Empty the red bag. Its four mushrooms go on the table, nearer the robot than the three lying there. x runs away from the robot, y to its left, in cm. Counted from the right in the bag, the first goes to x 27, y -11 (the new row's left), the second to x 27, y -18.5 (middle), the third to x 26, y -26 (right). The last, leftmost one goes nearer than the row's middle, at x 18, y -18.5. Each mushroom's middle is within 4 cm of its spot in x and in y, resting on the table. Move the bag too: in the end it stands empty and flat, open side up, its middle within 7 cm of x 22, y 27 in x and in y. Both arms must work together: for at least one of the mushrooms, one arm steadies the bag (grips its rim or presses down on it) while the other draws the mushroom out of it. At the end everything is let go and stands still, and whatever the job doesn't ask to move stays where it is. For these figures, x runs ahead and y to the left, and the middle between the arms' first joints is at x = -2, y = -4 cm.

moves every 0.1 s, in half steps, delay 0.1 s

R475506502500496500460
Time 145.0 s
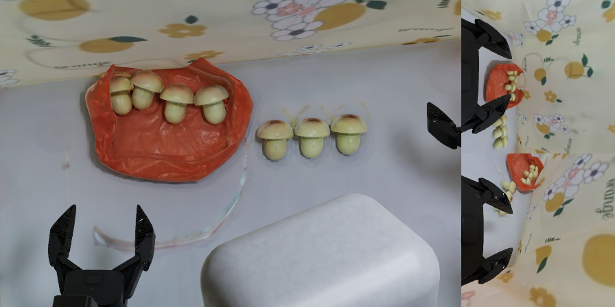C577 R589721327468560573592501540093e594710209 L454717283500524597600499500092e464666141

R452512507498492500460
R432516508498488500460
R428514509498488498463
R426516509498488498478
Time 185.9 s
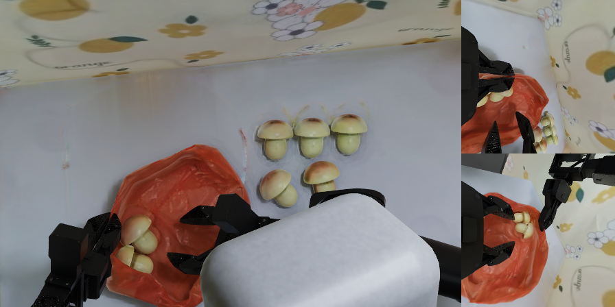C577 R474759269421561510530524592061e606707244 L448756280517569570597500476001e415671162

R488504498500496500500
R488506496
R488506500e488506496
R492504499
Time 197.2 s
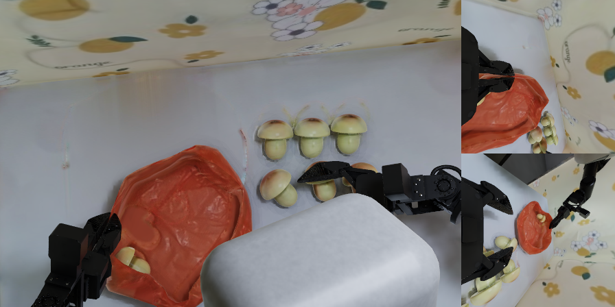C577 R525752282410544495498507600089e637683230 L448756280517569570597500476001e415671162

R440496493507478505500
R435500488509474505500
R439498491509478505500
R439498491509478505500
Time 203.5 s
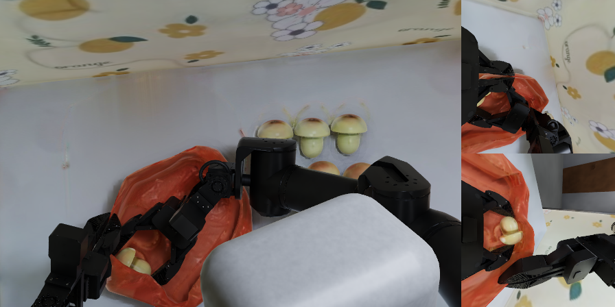C577 R451771253431539439428476565073e561702268 L448756280517570570597500476001e415671162

R531476525
R543462539502502500490
R544452543502506500490
R544448541500506502490
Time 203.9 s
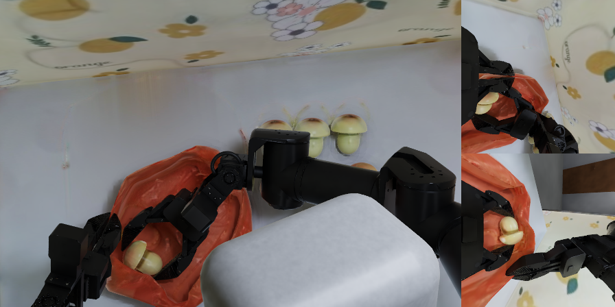C577 R458767257432540439428477565073e571701271 L448756280517569570597500476001e415671162

R548448532500514502490
R553452526502522502490
R552454516502520502490
R557466509500520502490 L500490500
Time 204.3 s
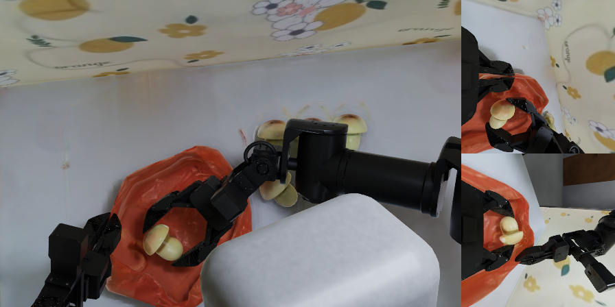C577 R468759263425540447436476573073e590698273 L448756280517569570597500476001e415671162

R564470508500522502490e597488460 L500478500
R566482508498522500490e592488455 L498474502
R563484510500522502490 L486482496500496500499
R567490510500522502490 L475490490500492500500
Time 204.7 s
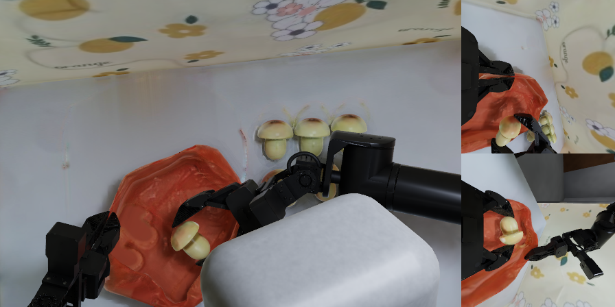C577 R480754265418540459447476582073e609695267 L448752280517569570597500476001e416670161

R573496511500522500490 L472494488500490500500
R571496509500520502490 L468494487500488500500
R571496509500520502490 L462498486500486500500
R571502509500520500490 L458498484500486500500
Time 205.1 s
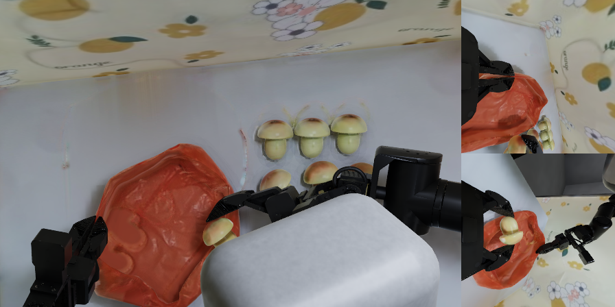C577 R494753267412539472460476589073e623689260 L442751278512570571599500483001e418667157

R571498509500518500490 L454500481500484500500
R573498511500520500490 L450502480500484500500
R573500513500520500490e545462458 L450502480498484500500
R573500509500520500490e541464458 L451502478498482500500
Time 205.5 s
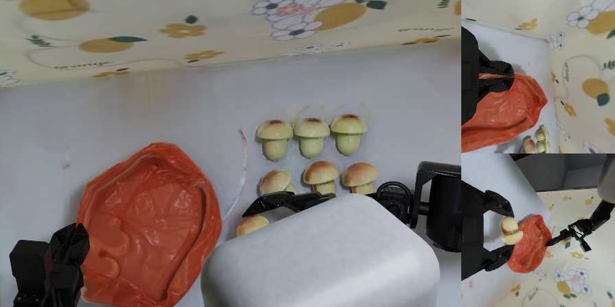C577 R509753269409539484473476593073e633681254 L433751274505569572600500493001e423665153

R573500509500520500490 L451500478500482500500
R573502509500520500490 L453502479500484500500
R573504511500520500490 L454500481500484502500
R575508509500520498490 L458500482500484500500
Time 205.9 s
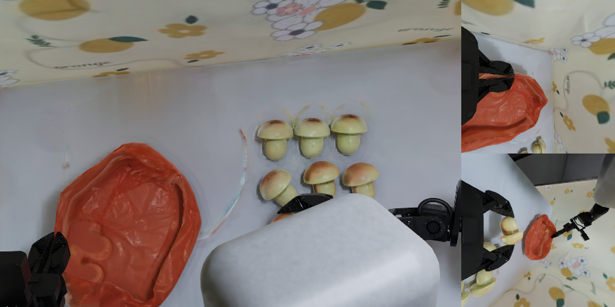C577 R523753271408538497487476596073e640673247 L424751271497570572600500505001e427663150

R573508509500518498490 L460500484500486500500
R568524506498516500490 L464504484500488500500
R562542507498516500490 L470506487500488500500
R554548506500514498490 L474506488500490500500
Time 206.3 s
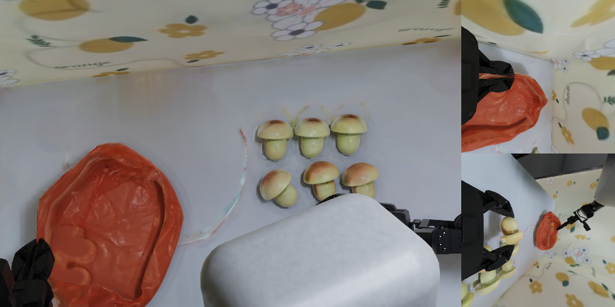C577 R537756273408539509499476597073e644668244 L417751268490570571599500514001e431663148

R530526503500508500490 L483502493500494500500
R512526502 L492506499
R502530502 L498512500
R502532500 L500512500
